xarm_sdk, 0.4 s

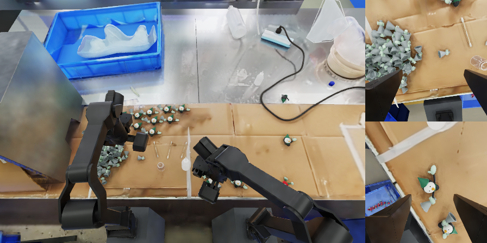R 164 -82 64, 5 5 -100, 90 -43 3, 59. L 265 244 122, -1 0 -100, -18 -98 0, 86. Camera -21 24 833, 48 1 -87, 1 -100 -1
right.set_servo_cartesian([164.3, -81.5, 63.5, 178.5, -4.0, 64.4])
right.set_gripper_position(583)
left.set_servo_cartesian([264.6, 244.5, 121.8, 180.0, 0.4, -10.1])
left.set_gripper_position(850)

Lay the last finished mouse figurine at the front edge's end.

right.set_servo_cartesian([163.9, -81.4, 107.3, 178.4, -4.0, 64.4])
right.set_gripper_position(846)
left.set_servo_cartesian([264.7, 244.6, 121.8, 180.0, 0.4, -10.1])
